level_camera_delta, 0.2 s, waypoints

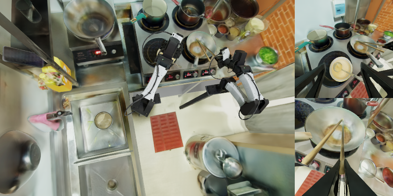R 627 925 553, -29 66 70, 84 -17 52, 9. L 239 760 529, 38 49 78, 90 0 -44, 83. Camera 1382, 10 97 23, 100 -10 0

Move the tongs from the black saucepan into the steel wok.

R496506503503497501491 L500500500500500500501
